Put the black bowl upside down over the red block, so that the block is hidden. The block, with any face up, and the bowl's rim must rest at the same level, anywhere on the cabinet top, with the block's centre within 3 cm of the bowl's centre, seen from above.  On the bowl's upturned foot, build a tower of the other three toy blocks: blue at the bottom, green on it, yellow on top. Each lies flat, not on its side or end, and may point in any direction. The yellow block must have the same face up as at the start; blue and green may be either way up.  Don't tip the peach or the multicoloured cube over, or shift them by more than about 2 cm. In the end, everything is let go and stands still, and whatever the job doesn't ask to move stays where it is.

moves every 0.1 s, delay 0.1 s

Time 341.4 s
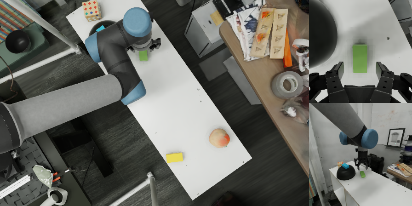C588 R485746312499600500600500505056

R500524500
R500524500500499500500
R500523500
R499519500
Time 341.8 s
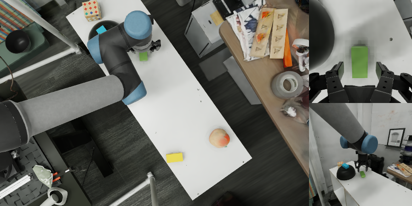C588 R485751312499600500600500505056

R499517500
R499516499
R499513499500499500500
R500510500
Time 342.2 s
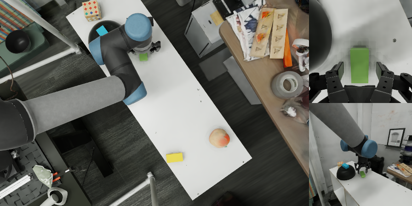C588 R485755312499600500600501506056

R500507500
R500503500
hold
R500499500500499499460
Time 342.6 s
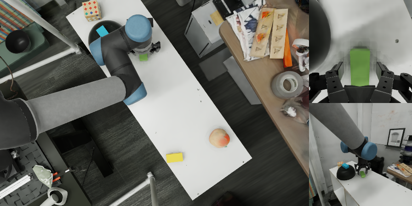C588 R484757312499600500600501506056

R500498500500499499460
R500497500500500499460
R500495500
R500493500500500500460
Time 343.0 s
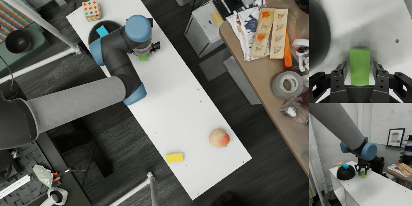C588 R484757312500600500600500507030

R500491500500500500470
R500486500500500500471
R501481501500500500471
R501476501
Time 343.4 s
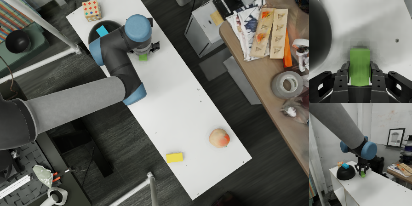C588 R484755312499600500600501507029

R501475501
R502479501
R502484501
R502489501
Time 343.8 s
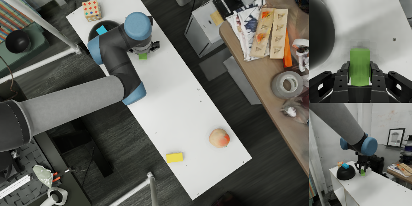C588 R484751312499600500600501507029

R502492501
R502493501
R502494501
R501496501
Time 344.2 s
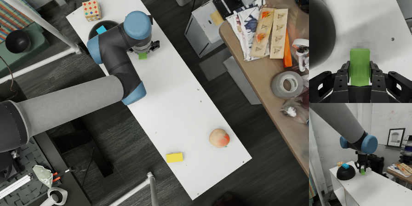C588 R484750312499600500600501507029

R501498501
hold
hold
hold
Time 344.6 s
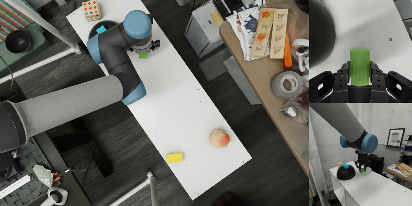C588 R485749312500600500600500507029

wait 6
R479482511500496500490
R431440530500488500490
R381402543500481500490
R390410538500482500490
R414431526500486500490
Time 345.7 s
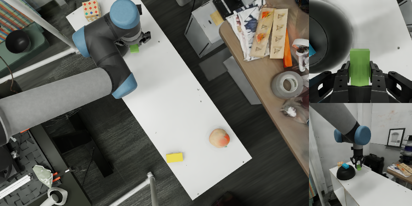C588 R468734320500600500599500516029

R423443517500488500490
R448463510500492500490
R463475506500494500490
R478485503500496500490
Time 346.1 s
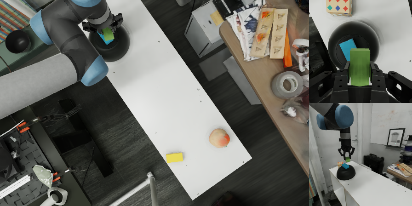C588 R452722324500600500597500525029

R488492501
R494496500
R496497499
R497498499
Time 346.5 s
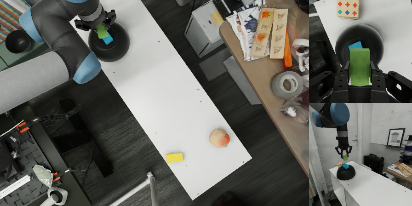C588 R449721325500600500596500527029

hold
hold
hold
hold
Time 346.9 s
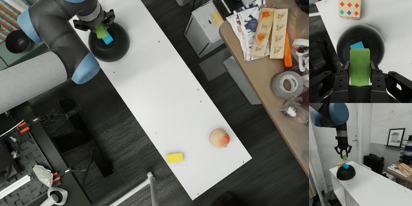C588 R449720325500600500596500527029

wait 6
R501507500
R501513500
R501519500
R501523500
R500525499
R500526499
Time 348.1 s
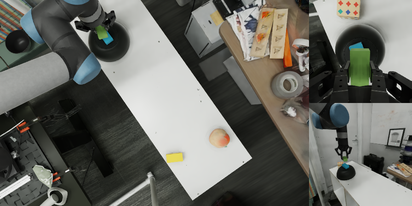C588 R449723325500600501596500527029

R500526499
R500522499
R500518499
R499515499
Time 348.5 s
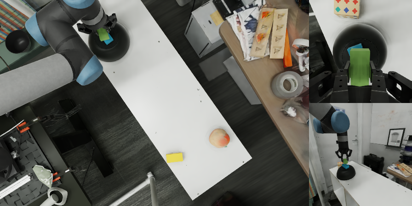C588 R449729325500600501596500527029

R499512499
R499511499
R499508499
R499507499
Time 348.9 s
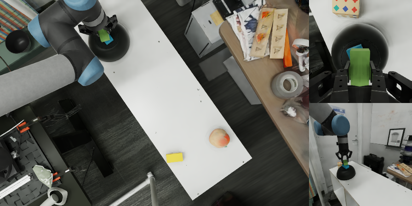C588 R449732325500600501596500527029

R499505499499501500524
R499504499499501500524
R499497499499501500527
R499491499500500500527
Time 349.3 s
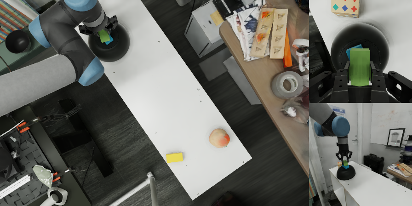C588 R449733325500600500596500527034

R499484499500500500522
R500479500500500500507
R501475500
R501473501
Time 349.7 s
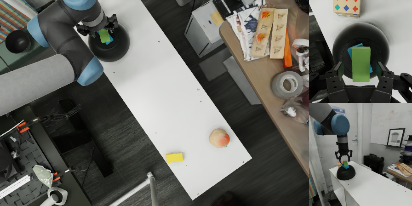C588 R449730324500600500596500527056

R501472501
R501471501
R501477501
R501483501
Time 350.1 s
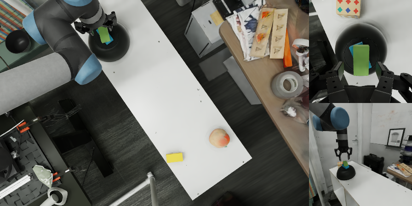C588 R449725324499600500596501527056

R501489501
R501493501
R501495501
R501497501
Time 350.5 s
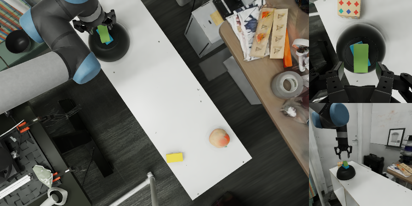C588 R449722325500600500596500527056

hold
hold
hold
hold
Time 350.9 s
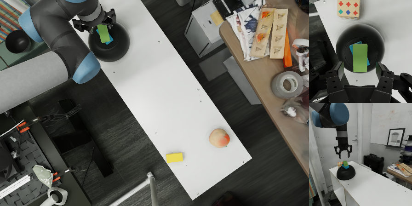C588 R449721325500600500596500526056

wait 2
R500502499
R499502499
R499502499
R507504494500503500500
R529510480502513499500
R560518456505527497500
R595528424508544495500
R583525431507539495500
R603530402509551494500
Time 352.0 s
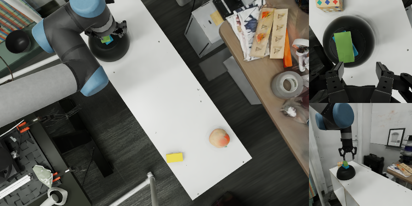C588 R461724316503600503600497508056

R577523422507539495500
R593529390510552494500
R570522412508540495500
R583528376511553493500
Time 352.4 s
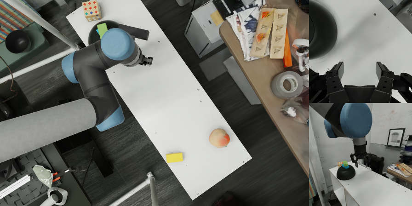C588 R483731295510599508595493470056

R562521401508541495500
R570526366511553493500
R551520394508541495500
R553523363510551493500
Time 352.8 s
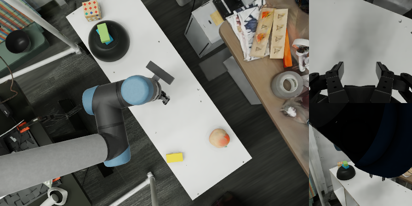C588 R500736269519598510576492436056

R537517394508539494500
R536519371510546492500
R524514402507535494500
R521515388508539493500
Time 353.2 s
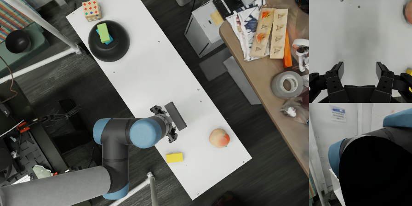C588 R512741237529595508543494410056

R515514390508538493500
R510512403507533494500
R506509429506524496500
R502506456504515497500
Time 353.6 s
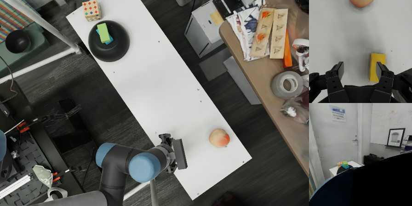C588 R515744215535593504518498402056

R500504476502508499500
R500502488501504500500
R499502494
R499501497
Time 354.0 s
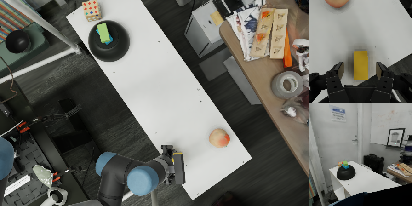C588 R516745207537593503509500400056

R499501498
hold
hold
hold
